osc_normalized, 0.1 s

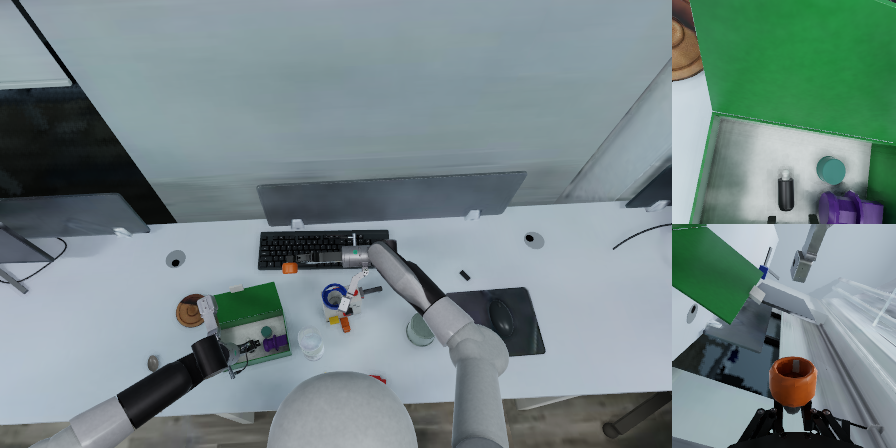R 522 114 260, 0 100 0, -37 0 93, 16. L 338 265 62, 29 -11 -95, 37 -90 22, 31. Camera 55 -5 1252, 50 0 -87, -4 -100 -2

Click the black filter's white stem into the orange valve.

[0.000, 0.000, 0.000, 0.000, 0.000, 0.000, 1.00, -0.001, 0.001, 0.004, 0.000, 0.000, 0.000, 0.12]
